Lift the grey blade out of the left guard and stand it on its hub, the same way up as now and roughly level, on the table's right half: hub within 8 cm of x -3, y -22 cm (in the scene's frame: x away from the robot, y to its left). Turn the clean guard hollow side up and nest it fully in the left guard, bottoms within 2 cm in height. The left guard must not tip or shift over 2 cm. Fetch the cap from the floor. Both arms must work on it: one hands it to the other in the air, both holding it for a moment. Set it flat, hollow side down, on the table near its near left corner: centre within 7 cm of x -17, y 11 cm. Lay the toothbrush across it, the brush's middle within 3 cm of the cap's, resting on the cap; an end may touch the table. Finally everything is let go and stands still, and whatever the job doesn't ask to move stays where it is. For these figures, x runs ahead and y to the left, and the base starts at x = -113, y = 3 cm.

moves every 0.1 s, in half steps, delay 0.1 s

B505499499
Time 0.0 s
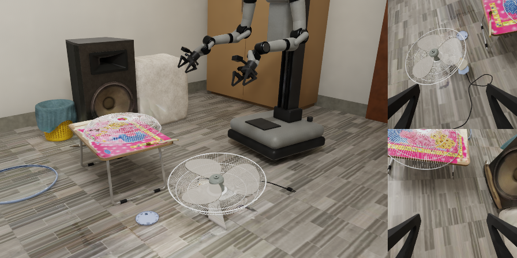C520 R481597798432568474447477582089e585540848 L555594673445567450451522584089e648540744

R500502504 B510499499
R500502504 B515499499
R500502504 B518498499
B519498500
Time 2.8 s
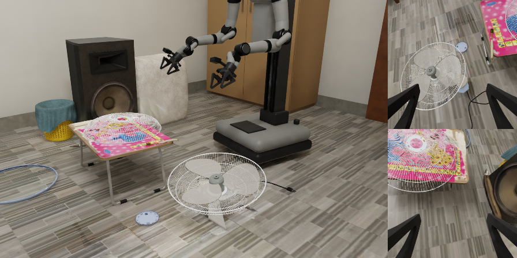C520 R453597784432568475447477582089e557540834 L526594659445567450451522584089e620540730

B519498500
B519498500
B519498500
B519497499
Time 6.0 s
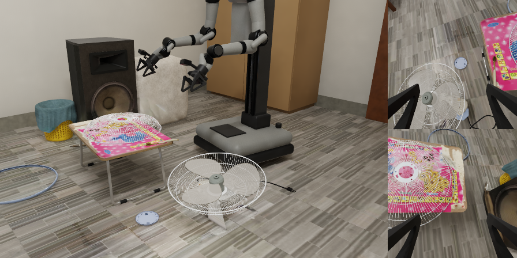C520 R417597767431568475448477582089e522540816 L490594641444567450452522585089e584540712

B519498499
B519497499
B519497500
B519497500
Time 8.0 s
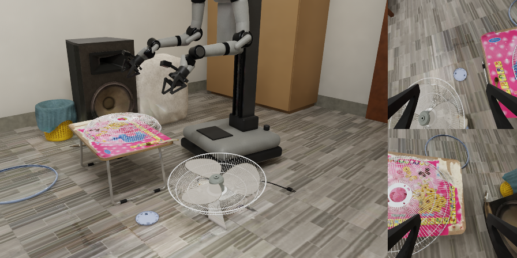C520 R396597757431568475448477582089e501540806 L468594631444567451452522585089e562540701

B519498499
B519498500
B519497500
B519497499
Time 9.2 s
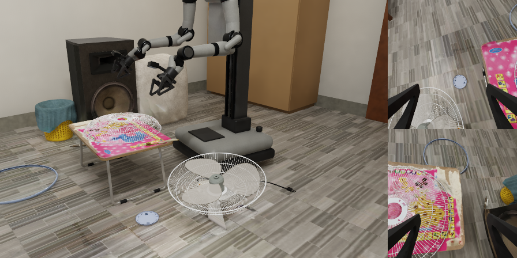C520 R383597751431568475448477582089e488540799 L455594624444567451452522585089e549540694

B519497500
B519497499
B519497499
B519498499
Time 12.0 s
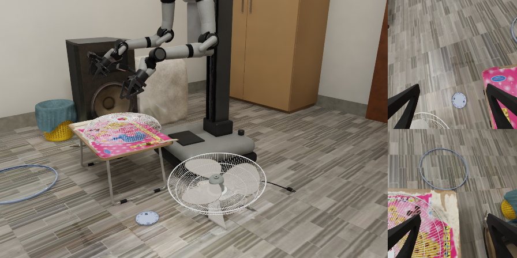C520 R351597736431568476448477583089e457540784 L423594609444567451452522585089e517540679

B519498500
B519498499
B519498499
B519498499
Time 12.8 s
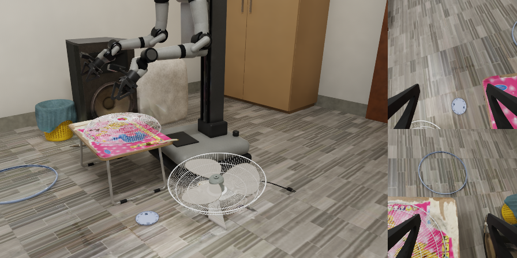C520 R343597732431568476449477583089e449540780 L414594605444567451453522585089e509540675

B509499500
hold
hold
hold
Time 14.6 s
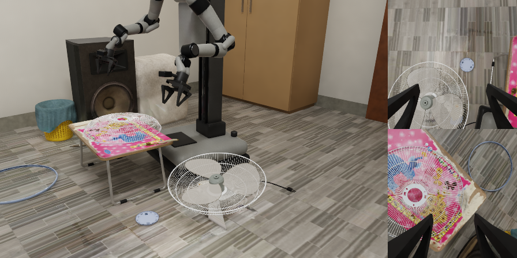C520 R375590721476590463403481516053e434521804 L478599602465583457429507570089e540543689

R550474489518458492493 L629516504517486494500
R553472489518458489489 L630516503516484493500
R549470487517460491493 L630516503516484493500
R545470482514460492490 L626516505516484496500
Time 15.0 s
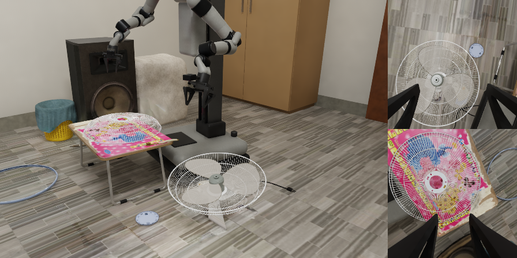C520 R388587719495596471402490485039e426510805 L504601601473588462422503562089e548541693

R548474481514462492494 L622514505516486496500
R538478485513468494492 L601514505515488495500
R531480486509474496495 L586512503512490495500e511492501
R514486487504484498500 L545504502505494499500e501498503
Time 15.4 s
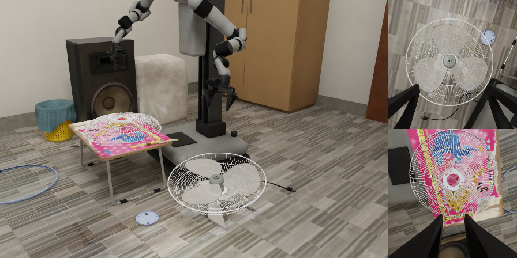C520 R399583717507598481408499460028e422503802 L527604601479593469416500555089e554537694

R501492494 L518500501
R497498498 L500502504
hold
hold
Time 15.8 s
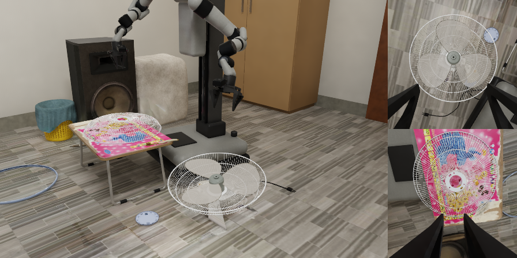C520 R400581715509598482410500456026e421502801 L531604601481593469415500553089e554538694

R498514499e500514500 L501516503e501514498
R498528499e500528500 L501530503e501528498
R501538498e500540500 L502540501e501538498
R500544500e500544500 L502544501e501542498
R500544500e500544500 L500544500e499544497
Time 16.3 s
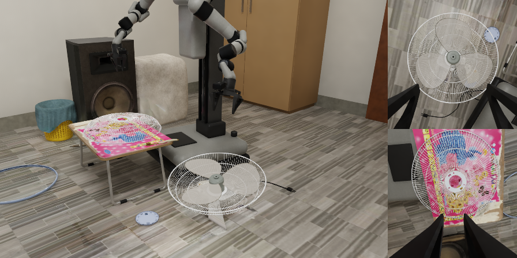C520 R400585715509598482410500456026e420506801 L531608601481593469415500552089e554541694

R500546500e500546500 L500546500e499544497
R502546501e500546500 L500546500e499544497
R503546499e500546500 L500546500e499544497
R501544498e500544500 L500546500e499544497
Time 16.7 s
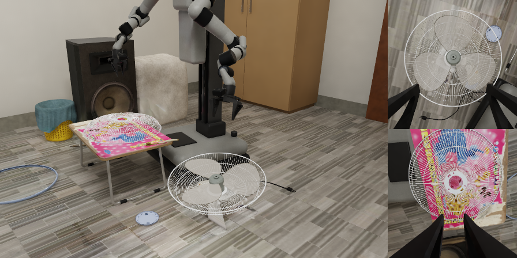C520 R400593715509598482410500456026e420513801 L531616601481593469415500552089e554549694

R500544500e500544500 L500544500e499544497
R500546500e500546500 L500544500e499544497
R502546501e500546500 L501544498e499546497
R502546501e500546500 L501544498e499546497
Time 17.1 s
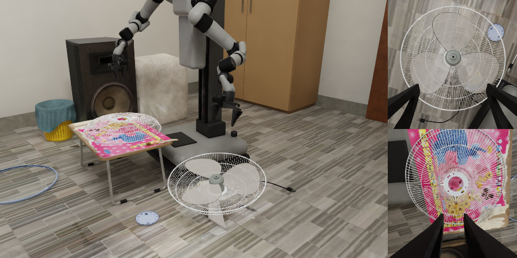C520 R400600715509598482410500455026e420520800 L531623601481593469415500552089e554556694

R502546501e500546500 L501544498e499544497
R500544500e500544500 L501544498e499544497
R500544500e500544500 L500544500e499544497
R502544501e500544500 L498544499e499544497
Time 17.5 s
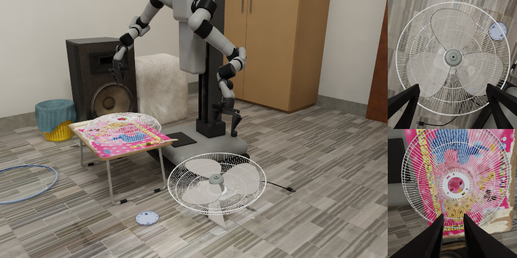C520 R400606715509598482410500455026e420527800 L531629601481593469415500552089e554562694

R502544501e500544500 L501544498e499544497
R500544500e500546500 L501544498e499544497
R500546500e500546500 L499544497e499544497
R502546501e500544500 L498544499e499544497
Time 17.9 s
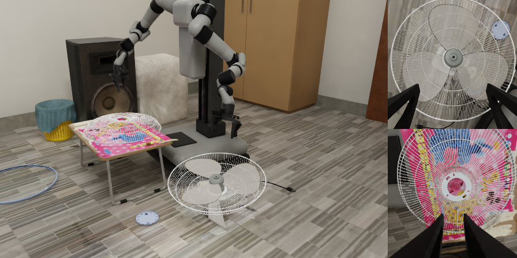C520 R400613715509598482410500455026e420533800 L531636601481593469415500552089e554569694

R502544501e500544500 L498544499e501546498
R500544500e500546500 L499544497e499546497
R500544500e500546500 L502544501e498546499
R500544500e500544500 L500544500e498544499
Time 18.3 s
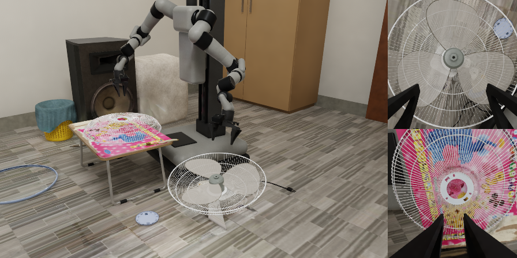C520 R400620715509598482410500455026e420541800 L531644601481593469415499552089e554576694

R502546501e500544500 L501542498e499544497
R502546501e500544500 L500544500e499544497
R500544500e500544500 L501544498e499544497
R500544500e500544500 L501544498e499544497
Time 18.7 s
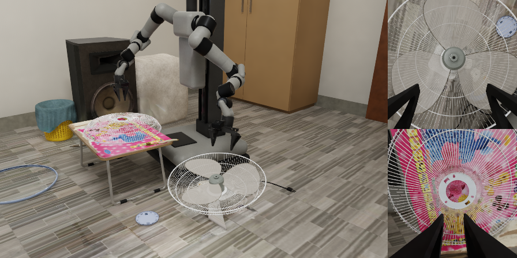C520 R400627715509598482410500455026e420548800 L531650601481593469415499552089e554583694

R500544500e500544500 L498544499e499544497
R500544500e500546500 L498542499e499544497
R500544500e500546500 L498544499e499544497
R502546501e500546500 L501544498e499544497
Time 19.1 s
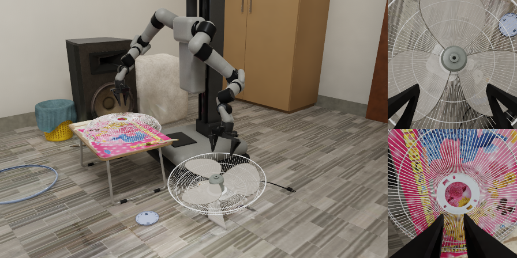C520 R400634715509598482410500455026e420554800 L531657601481593469415499552089e554590694

R502532501e500532500 L501532498e499532497
R502520501e500520500 L498520499e499522497
R502512501e500512500 L498510499e501512498
R500510500e500510500 L501508498e501510498
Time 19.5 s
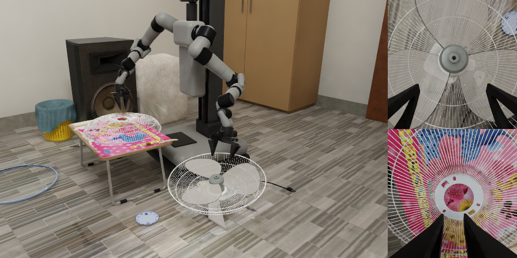C520 R400639715509598482411500455026e421559800 L531662602481593470415499552089e554595694

R500510500e500510500 L501508498e501512498
R501510498e498512499 L501508498e501514498
R501510498e497512501 L498508496e502516497
R500510500e499512502 L498510496e502514497
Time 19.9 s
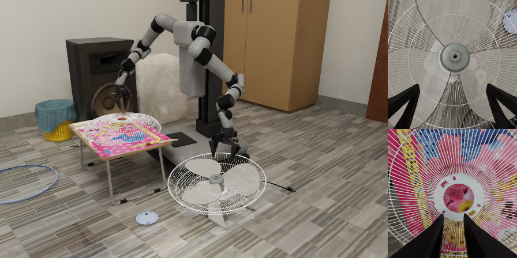C520 R399640715509598482411500455026e421560800 L532664602481593470415500552089e554595694

R502508501e499508502 L499508497e501510498
R502508501e499508502 L499506497e501510498
R502508501e499508502 L501506498e501510498
R504510500e499510502 L499506497e502512497
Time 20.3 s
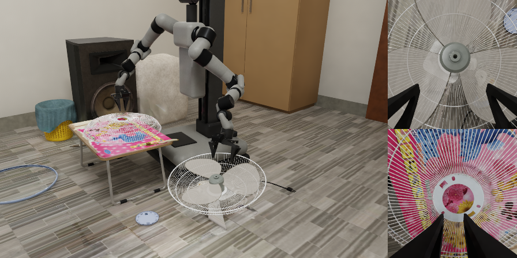C520 R399641715509598482411500455026e421561800 L532664602481594470415500552089e554596694

R502510501e499510502 L498506496e502514497
R500510500e499512502 L498508496e502514497
R500504500e500506500 L499504497e501508498
R502504501e499504502 Le501506498
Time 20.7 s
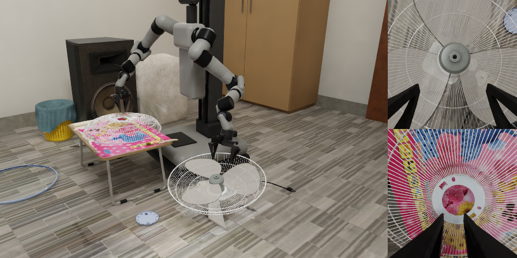C520 R399642715509598482411500455026e421562800 L531666602481593470415500552089e554597694

R503504502e499502502 Le501506498
R503502502e499502502 Le501506498
Re499502502 Le502506497
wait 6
R499512495 L496510495502510501500
R497522489 L494516490502520504500
R495530485 L492524482502532504500
R498532483499500502500 L494534483502540504500
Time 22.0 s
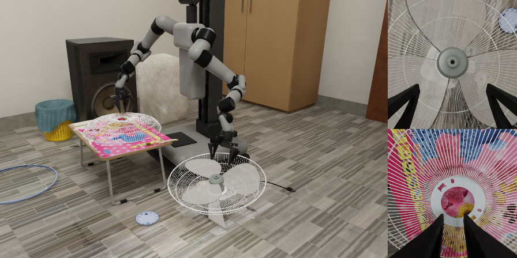C520 R399645714509598483410501456026e421564799 L529668599474593473422496562089e557595690

R499528486 L493536480502542501500
R499526490 L494532478502542501500e501488459
R499524495 L493528480501534503500e489498466
R499522495 L489524480501526503500
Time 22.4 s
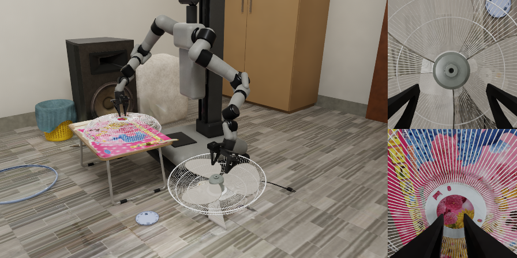C520 R399649712509598482410501456026e421567797 L529674597467593482440494580089e559592683

R498522496 L485524487499516502500
R498522496 L487522486500508500500
R498524499 L489524491
R499524497 L490524490
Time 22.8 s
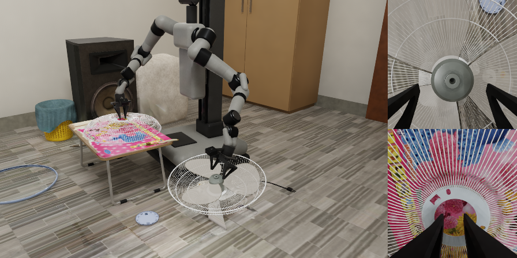C520 R399652712509598482410501456026e422569796 L526679595464592487448492585089e556592679

R498522496 L487522490e476514493
R498522496 L488524489e475516495
R498514496 L490516494
R497508498 L493508500
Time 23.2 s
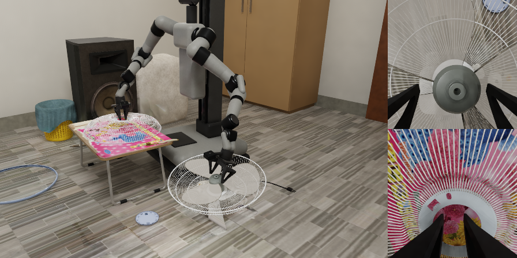C520 R400656712510598482410501456026e422571795 L525683593464592486449493585089e552593676

R497504498
R495504497
R495504497
R497504498
R497502498
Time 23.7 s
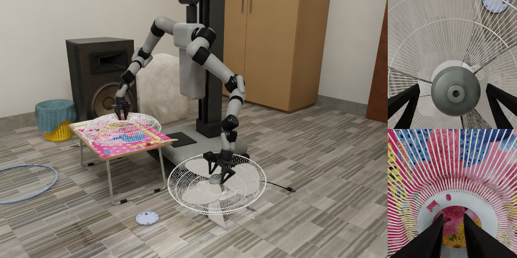C520 R400656712509598482410500456026e423571795 L525684593464592486448493585089e552593676

hold
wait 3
R500502500500500500531 L500502500499500502466
R500502500500500500531 L500502500500500500466
R502504501500500500520 L502502501500500500480
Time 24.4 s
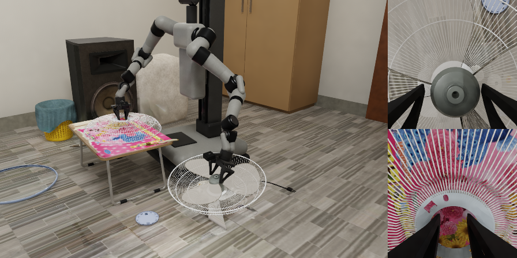C520 R399656711509598482410500456036e423571795 L524684593464592486449493586072e552593676

R501504503500500500520 L502502501500500500487
R501504503502500501520 L503502499500500500487
R502504501500500500520 L503502499500500500487
R499502502500502500520
R499502502500502500520
R502504501500500500520
R503502499500500500520
R502502501500500500520
R500490500500500500520
R500478500501500498520
